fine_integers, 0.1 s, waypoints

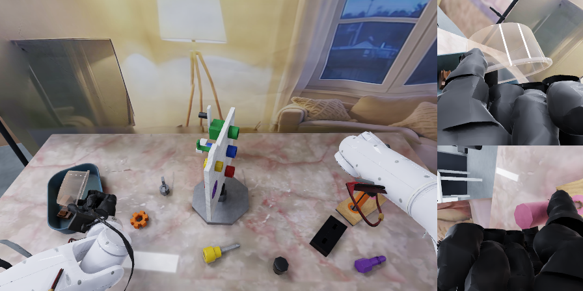R 544 -525 122, -37 -34 -86, -71 71 2, 17, tips -10 -134 178, -11 -167 180, -18 -134 104, -4 -136 98, 14 -135 95. L 439 396 126, 4 97 -22, 97 -9 -21, 0, tips 23 148 186, 17 160 175, 1 131 108, 14 131 99, 30 132 94. Camera 91 -13 720, 71 0 -71, 1 -100 0
54408,-52533,12208,10156,-24310,2453,1714,-978,-13429,17774,-1077,-16702,18019,-1785,-13419,10430,-404,-13605,9803,1357,-13463,9526,43859,39564,12623,-15128,-11660,-9733,28,2265,14820,18622,1693,15954,17483,83,13074,10826,1393,13083,9867,3012,13172,9406

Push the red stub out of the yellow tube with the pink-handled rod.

54332,-52455,11538,10175,-24285,2358,0,-1021,-13481,17763,-1084,-16715,18027,-1788,-13420,10427,-404,-13605,9803,1360,-13463,9530,43854,39609,12641,-15133,-11664,-9723,0,2244,14821,18631,1682,15982,17502,83,13074,10825,1393,13083,9866,3012,13172,9405
